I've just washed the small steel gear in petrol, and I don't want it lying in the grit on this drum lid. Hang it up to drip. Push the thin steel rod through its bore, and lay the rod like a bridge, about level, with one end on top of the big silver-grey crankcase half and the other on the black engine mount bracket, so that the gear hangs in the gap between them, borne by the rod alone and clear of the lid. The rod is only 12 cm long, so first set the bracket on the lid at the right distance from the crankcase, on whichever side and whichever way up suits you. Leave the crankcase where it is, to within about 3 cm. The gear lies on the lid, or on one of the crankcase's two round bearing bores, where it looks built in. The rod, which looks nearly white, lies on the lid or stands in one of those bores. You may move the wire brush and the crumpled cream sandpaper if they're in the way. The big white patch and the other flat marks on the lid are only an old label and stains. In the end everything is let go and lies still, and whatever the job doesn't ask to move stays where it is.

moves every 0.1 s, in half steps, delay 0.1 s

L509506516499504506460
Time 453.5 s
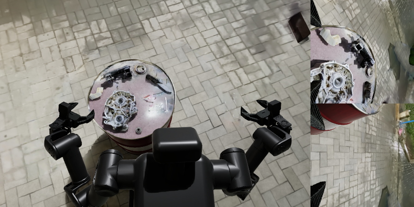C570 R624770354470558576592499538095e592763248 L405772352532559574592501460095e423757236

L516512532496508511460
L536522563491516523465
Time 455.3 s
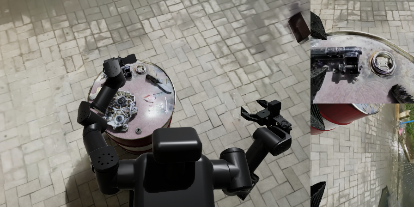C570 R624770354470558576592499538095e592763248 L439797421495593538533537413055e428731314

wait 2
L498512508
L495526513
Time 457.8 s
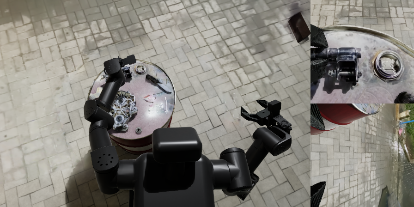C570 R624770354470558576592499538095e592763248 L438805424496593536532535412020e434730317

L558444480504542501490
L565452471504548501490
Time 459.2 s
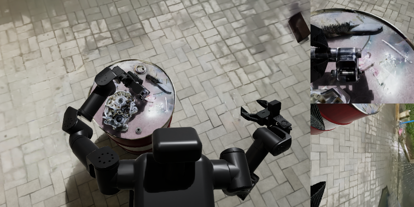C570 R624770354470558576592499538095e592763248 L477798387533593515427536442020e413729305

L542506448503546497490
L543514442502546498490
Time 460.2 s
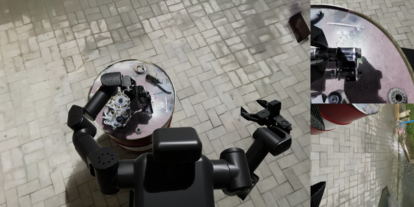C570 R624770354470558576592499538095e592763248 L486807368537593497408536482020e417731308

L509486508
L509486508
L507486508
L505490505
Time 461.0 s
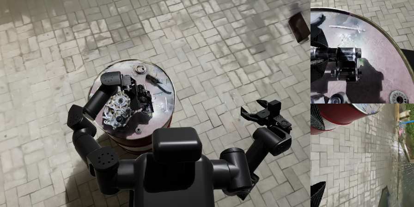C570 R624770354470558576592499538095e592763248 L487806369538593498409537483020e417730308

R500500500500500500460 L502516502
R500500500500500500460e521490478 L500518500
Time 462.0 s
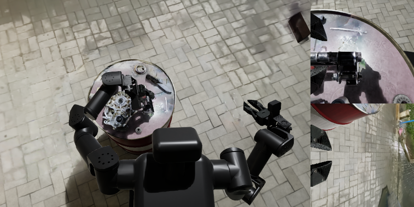C570 R624770353470558576593498538022e596760243 L488807370539592499409539483054e418731309

L477478493
L469452475487492501500
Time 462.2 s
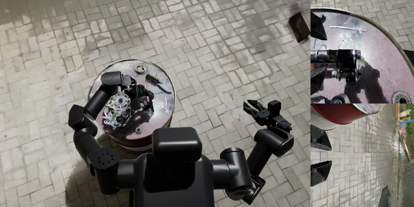C570 R624770354470558576593499538022e597760243 L486805369538592498409538483054e417730308

Re518490483 L460434457477486501500
Re518488481 L455456435467480503512
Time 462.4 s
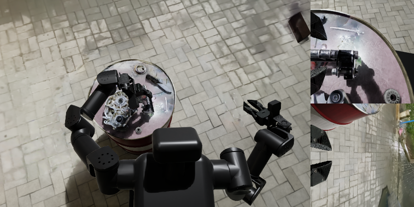C570 R623769354470557576593499538022e598759242 L483797365539592493410536475054e413728306

R503504497 L457482421458476503512
L459508416456476505509
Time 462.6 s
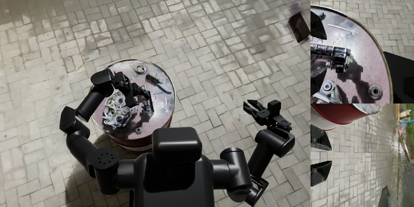C570 R624770354470558576593498538022e599759241 L479794358540590483413531461062e409728303

L460522418456476505500
L462536418456476503500
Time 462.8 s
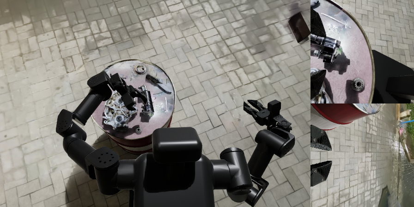C570 R624770354470558576592498538022e599759241 L475795350541587473417523449065e406728299

Re515490487 L460544420456476503500
Re515490487 L461562422458478503500
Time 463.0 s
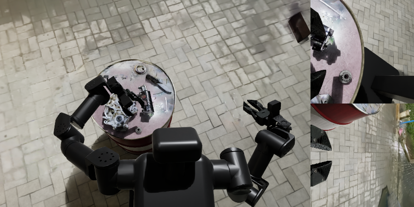C570 R624770354470557576593499538022e600758240 L471799341544581462423513437065e404729295

L463576427465480503500
L474566441473486502500
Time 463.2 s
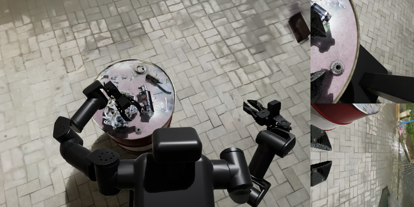C570 R624770354470558576593498538022e600758240 L469805336546578457427507432065e403731293

L480548461481490502500e499506494
L492524480489496502500e500498502
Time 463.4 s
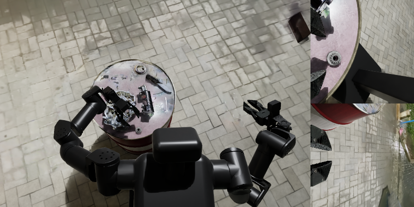C570 R624770354470558576592499538022e600758239 L467810332548574454430501429065e403732292

L490510492
L496502499
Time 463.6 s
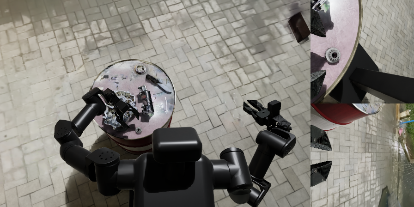C570 R624770354470558576593499538022e601758239 L467810332548574453430500429065e403732292

L497504497
L497504495
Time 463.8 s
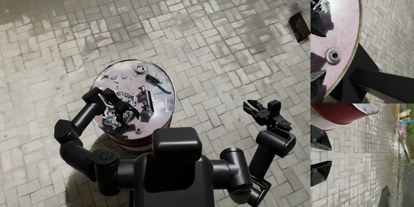C570 R624770354470558576593499538022e601758239 L467810332548574453430500429065e403732292

L497504495
L497504497
L497504497
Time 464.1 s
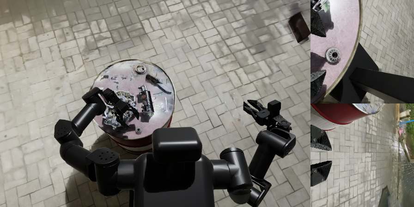C570 R624770354470558576593499538022e601757239 L467810331548574453430500429065e403732292

hold
hold
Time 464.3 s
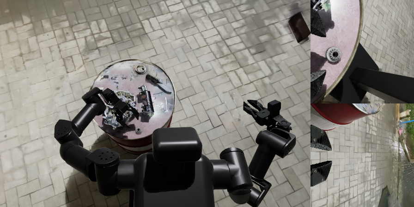C570 R624770354470558576593499538022e601757239 L466811331547574453430500429065e403732292

hold
R494494509502498500500e505498503
R477482530505490495500e518494510
R455468556510482490500e537486520
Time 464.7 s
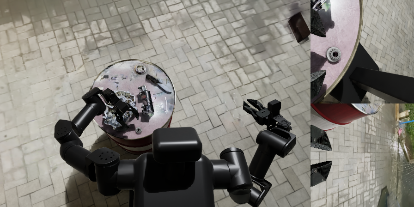C570 R622768356469557576592497540022e603757240 L466811331547574453430500429065e403732292

R428452579515474487500e555476530
R404446588517466485500e569466539
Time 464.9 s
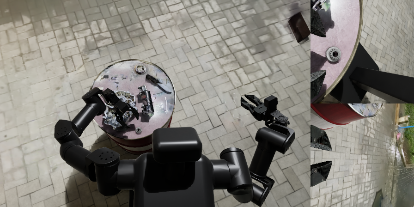C570 R615764364465554577588491547022e608754243 L466811331547574453430500429065e403732292

R379444587517462485500e578454545
R364454573515462487500e583440550
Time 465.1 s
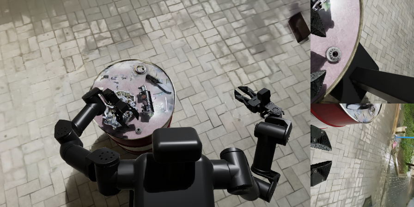C570 R603757373457550575580483557022e615750247 L466811331547574453430500429065e403732292

R355466555513462486500e585428551
R360488533506466489500e583416552
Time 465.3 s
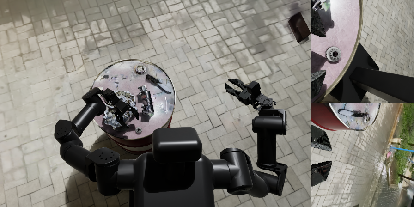C570 R588753380449548572572477566022e624743252 L466811331547574453430499429065e403732292

R375512512500474492500e577406551
R401532495493482492500e568398547
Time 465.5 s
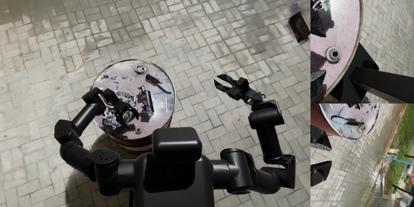C570 R574753382444548568565475572022e631734257 L466811331547574453430499429065e403732292

R434552482488490491500e559392541
R471562475484498490500e549390537
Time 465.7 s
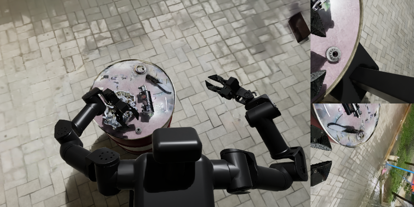C570 R565759379442552563562478575022e639721262 L466811331547574453430499429065e403732292

R504570472480506488500e538394531
R534568475481514486500e528400524
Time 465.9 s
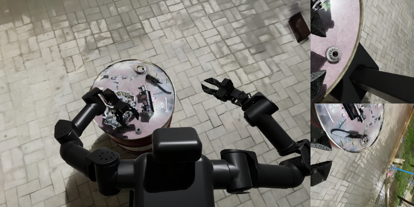C570 R565764377445557561563480575022e641713264 L466811331547574453430499429065e403732292

R552560478483518486500e519412516
R559550480486518487500e512426511
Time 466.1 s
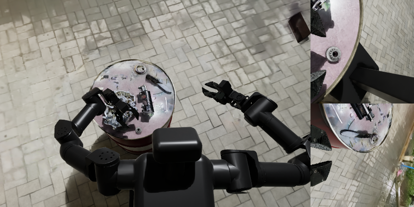C570 R571771375453564561568482571022e644703266 L466811331547574453430499429065e403732292

R552534485490516490500e507444506
R535522489493510494500e503466503
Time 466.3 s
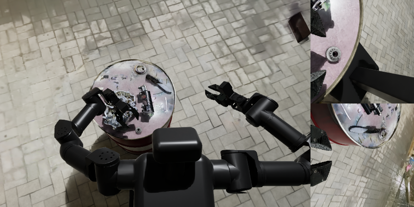C570 R575774373458567561571482568022e644699266 L466811331547574453430499429065e403732292

R515510497e502486502
R506504499
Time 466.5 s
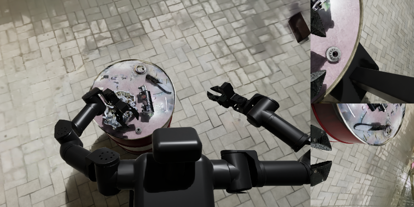C570 R577775373459568561572482567022e645697266 L466811331547574453430499429065e403732292

hold
R503498503
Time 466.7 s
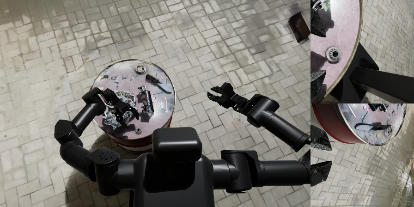C570 R577775373459568561572482567022e645696267 L466811331547574453430499429065e403732292

hold
R501502504e500506500
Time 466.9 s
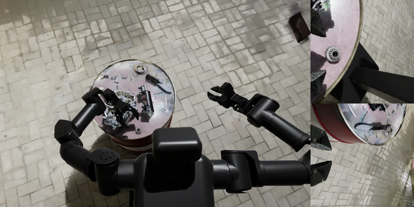C570 R577775373459568561572482567022e645696267 L466811331547574453430499429065e403732292

R496502509501506506500e498518500
R486502517503516515500e496532499
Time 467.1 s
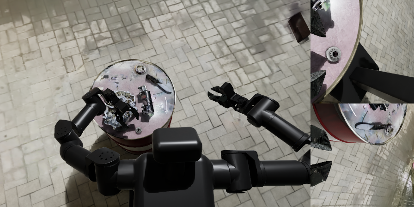C570 R577775374459567562573483566022e644698267 L466811331547574453430499429065e403732292

R479508524504522521500e493544503
R468516526500526527500e490558508
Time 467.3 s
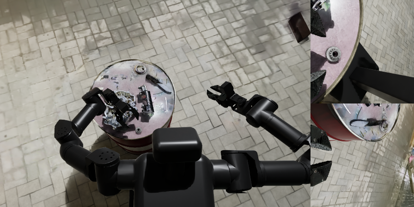C570 R575776376460563566579488559022e644702267 L466811331547574453430499429065e403732292

R458516534500532531500e485570515
R443520537497534532500e476578526
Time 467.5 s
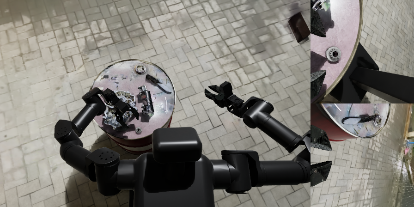C570 R572778379462560571587496549022e642708268 L466811331547574453430499429065e403732292

R425528533493534533500e468582536
R410534528489532532500e459582549
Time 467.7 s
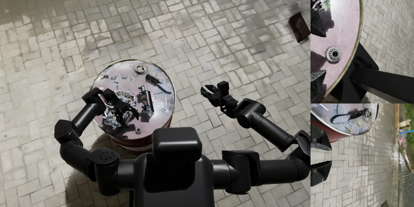C570 R566781382466557574593508537022e639716271 L466811331547574453430499429065e403732292

R392540518483530531500e449578559
R376544506476526526500e440572571
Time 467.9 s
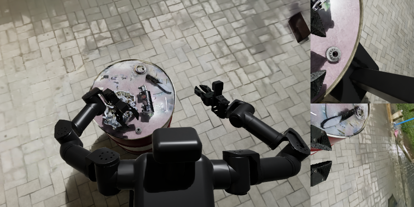C570 R557786384469559575595520524022e635724276 L466811331547574453430499429065e403732292

R361546491473520519500e430562581
R356544475471516510500e422548588
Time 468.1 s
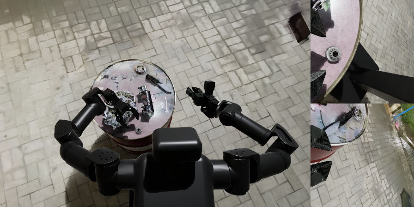C570 R545792383472565571595528512022e628730284 L466811331547574453430499429065e403732292

R356546457469510500500e417534593
R367540445471504492500e412518594
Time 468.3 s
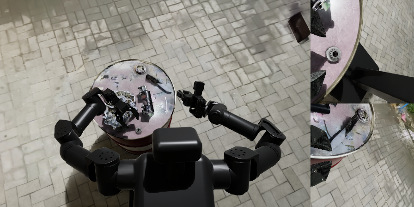C570 R532798378476573564596529503022e620734293 L466811331547574453430499429065e403732292

R383534434473498484500e411504589
R411530430475496474500e412492586
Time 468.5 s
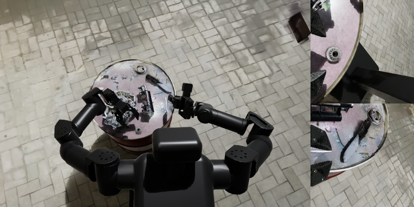C570 R521803371481581555597523499022e611735301 L466811331547574453430499429065e403732292

R435522433480494469500e414482578
R458516440485494466500e420476569
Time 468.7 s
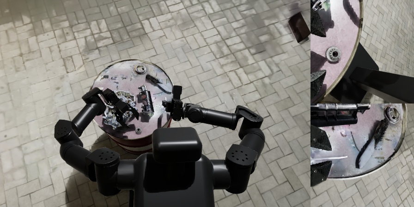C570 R515807361493589546600509498022e601733311 L466811331547574453430499429065e403732292

R480510451491494465500e428472558
R496504462495494468500e439472546
